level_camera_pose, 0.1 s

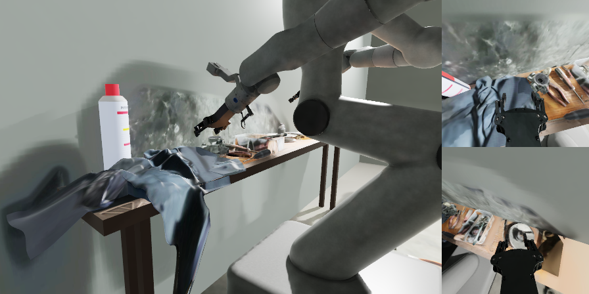R 341 -4 1234, -75 62 22, 30 2 95, 40. L -39 90 769, -54 59 60, 74 0 67, 70. Camera 200, 0 18 98, 100 0 0
R585499559425562522530502595040 L490523442446559560574500567070

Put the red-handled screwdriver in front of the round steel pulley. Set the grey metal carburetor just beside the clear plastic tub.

R583501557425562522529502596039
